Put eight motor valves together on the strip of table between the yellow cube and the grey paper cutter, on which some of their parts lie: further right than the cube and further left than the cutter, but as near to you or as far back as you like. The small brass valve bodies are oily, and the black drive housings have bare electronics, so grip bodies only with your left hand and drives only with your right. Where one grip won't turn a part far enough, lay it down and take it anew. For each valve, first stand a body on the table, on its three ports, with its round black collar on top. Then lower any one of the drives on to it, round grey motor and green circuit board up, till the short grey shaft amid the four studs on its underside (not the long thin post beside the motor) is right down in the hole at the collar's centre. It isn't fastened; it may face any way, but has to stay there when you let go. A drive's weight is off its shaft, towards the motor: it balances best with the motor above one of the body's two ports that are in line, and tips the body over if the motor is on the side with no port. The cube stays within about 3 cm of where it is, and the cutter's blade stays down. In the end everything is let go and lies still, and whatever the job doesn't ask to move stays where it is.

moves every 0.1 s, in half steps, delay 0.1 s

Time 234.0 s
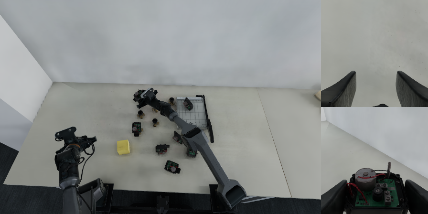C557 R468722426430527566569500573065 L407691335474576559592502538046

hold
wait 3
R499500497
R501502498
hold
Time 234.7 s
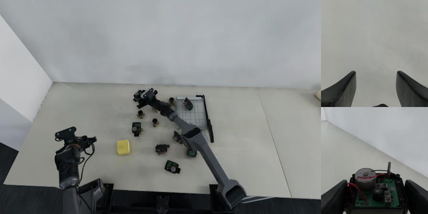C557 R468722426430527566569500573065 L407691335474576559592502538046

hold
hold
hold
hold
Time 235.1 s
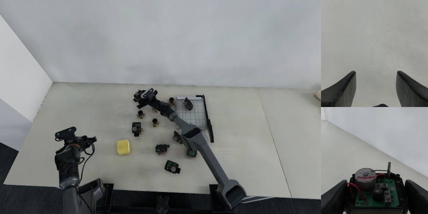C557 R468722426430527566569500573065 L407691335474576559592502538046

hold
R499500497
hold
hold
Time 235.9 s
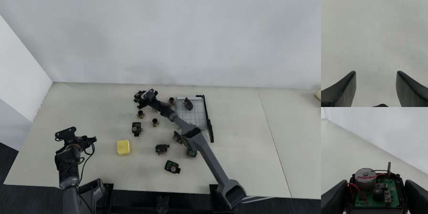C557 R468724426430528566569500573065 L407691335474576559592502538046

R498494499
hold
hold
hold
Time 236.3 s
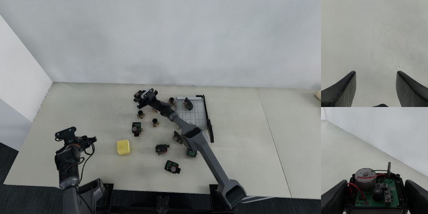C557 R468723426430527566569500573065 L407691335474576559592502538046

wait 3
R499498502
R498498503
R499498504
hold
R501506503
R502508501
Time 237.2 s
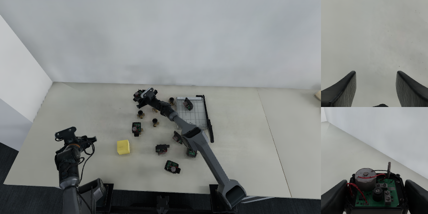C557 R468721426430527566568500573065 L407691335474576559592502538046

R502510501
R502510501
R502508501
R502506501
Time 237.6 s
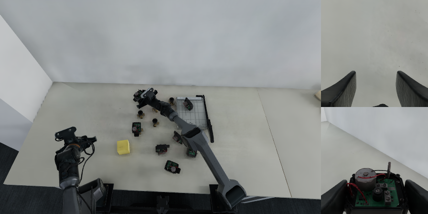C557 R468722426430527566568500573065 L407691335474576559592502538046

hold
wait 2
R500504500
R501508498
R499512497498500499490
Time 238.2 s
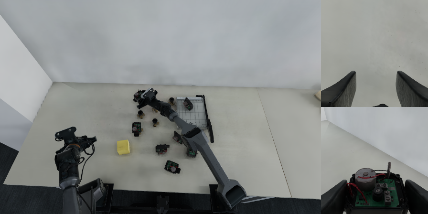C557 R468722426430527566568500573065 L407691335474576559592502538046

R501514498
R501518498
R500500500500500500490
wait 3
R500488500502500501490
R499472502503500502490
R499474502
R499476502
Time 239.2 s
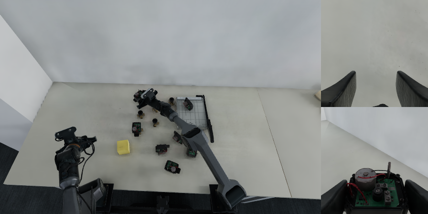C557 R468722426430527566568499573065 L407691335474576559592502538046

R500484500
R501492498500500500490
R501498498
R502502497
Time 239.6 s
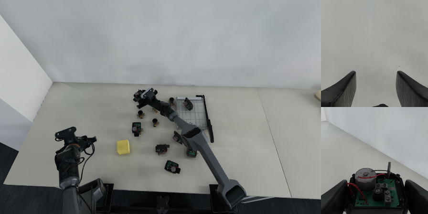C557 R468722426430527566568499573065 L407691335474576559592502538046

hold
hold
R501492498
R500490500
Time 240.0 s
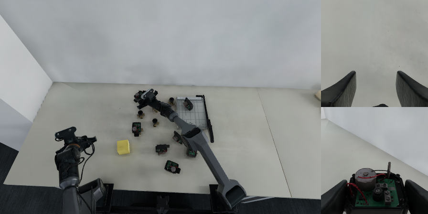C557 R468723426430527566569499573065 L407691335474576559592502538046

R498490499
R498492499
R498492499
hold
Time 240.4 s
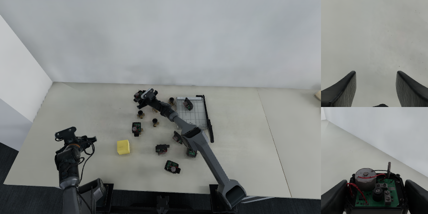C557 R468722426430527566569499573065 L407691335474576559592502538046

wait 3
R502506501
R501508503
R501506503
R501506503
R502506501
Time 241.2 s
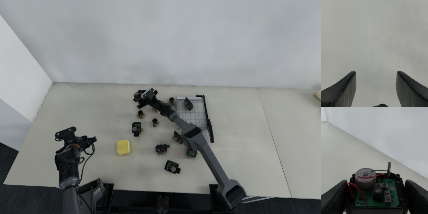C557 R468722426430526566568499573065 L407691335474576559592502538046

R502508501
R502508501
R502508501
R502506501
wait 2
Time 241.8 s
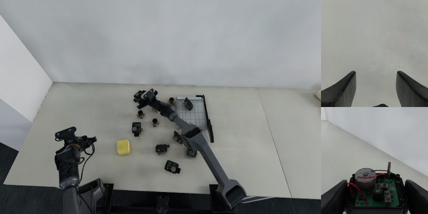C557 R468723426430527566568499573065 L407691335474576559592502538046

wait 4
R501498503
R501496503
R501496503
hold
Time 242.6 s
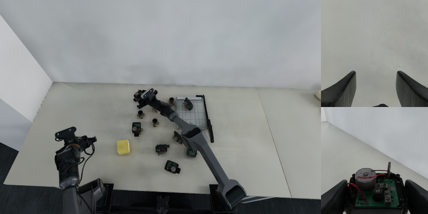C557 R468722426430526566568499573065 L407691335474576559592502538046

hold
R500506500
R502506501
R502504501
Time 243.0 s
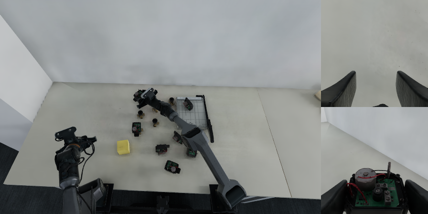C557 R468722426430526566568499573065 L407691335474576559592502538046

hold
hold
hold
R503500499
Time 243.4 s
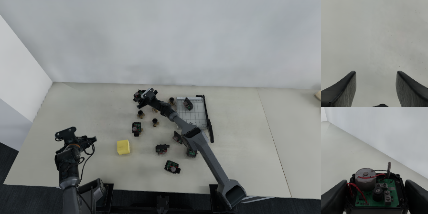C557 R468722426429526566568499573065 L407691335474576559592502538046

R505502496
R505502496
R502498497
R498490499
R498486499
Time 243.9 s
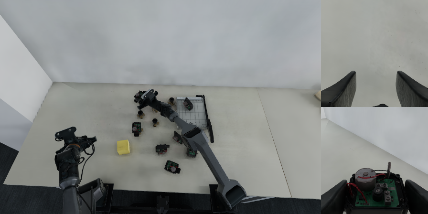C557 R469724426430527566569499573065 L407691335474576559592502538046

R498486499
R498488499
R498488499
R498490499
R498494499
hold
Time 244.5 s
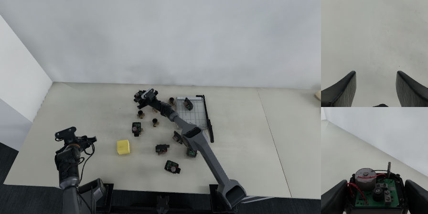C557 R469723426430527566569499573065 L407691335474576559592502538046

hold
R499506497
R499504497
hold
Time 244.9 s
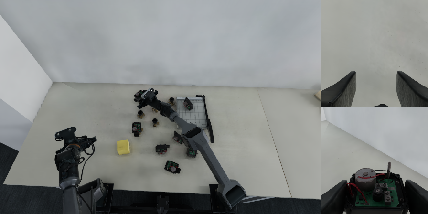C557 R469722426430527566569499573065 L407691335474576559592502538046

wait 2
R498498503
R495498504
R495498504
R498506503
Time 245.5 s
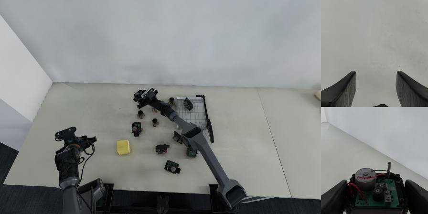C557 R468721426429526566568499573065 L407691335474576559592502538046

R501512503
R502516501
R502514501
R501514503
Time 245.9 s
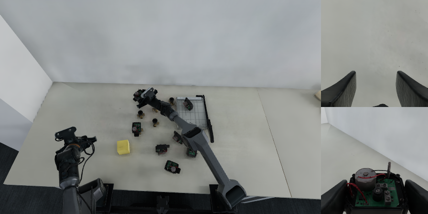C557 R468720426429525566568499573065 L407691335474576559592502538046

R501512503
R502508501
hold
hold
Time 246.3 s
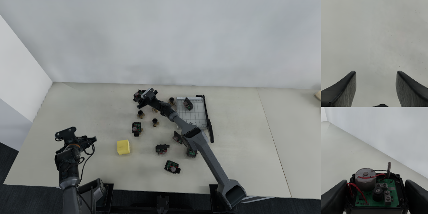C557 R468722426429526566568499573065 L407691335474576559592502538046

hold
R501498498
R503498495
R502498497
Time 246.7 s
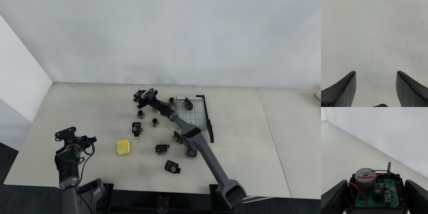C557 R468722426430527566568499573065 L407691335474576559592502538046

R499498497
R499496497
R499494497
R499494497
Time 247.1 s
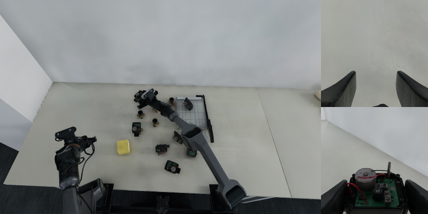C557 R469723426430527566569499573065 L407691335474576559592502538046

R498494499
R498494499
R498494499
R498496499
R498496499
R498496499
hold
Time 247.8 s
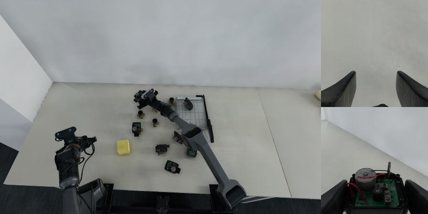C557 R469723426430527566569499573065 L407691335474576559592502538046

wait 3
R500504500498500499490
R500508500
R500510500
R502514501497500498490
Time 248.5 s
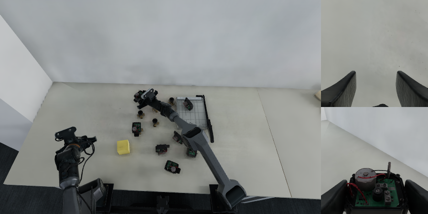C557 R468722426430527566568499573065 L407691335474576559592502538046

R503518499
R503520499
R502518501
R502516501
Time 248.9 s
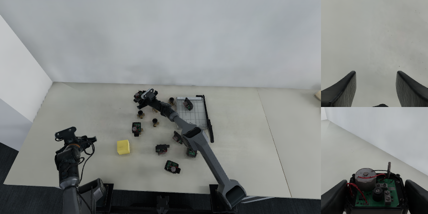C557 R468723426430527566568500573065 L407691335474576559592502538046

R502516501
R502516501
R502516501
R502512501
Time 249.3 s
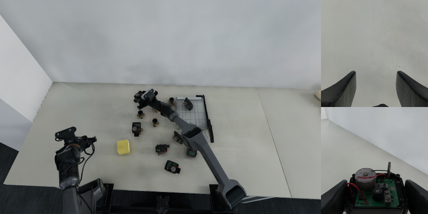C557 R468724425430528566568500573065 L407691335474576559592502538046

R502506501
R502504501
R502504501
R502504501
R502504501
R502504501
hold
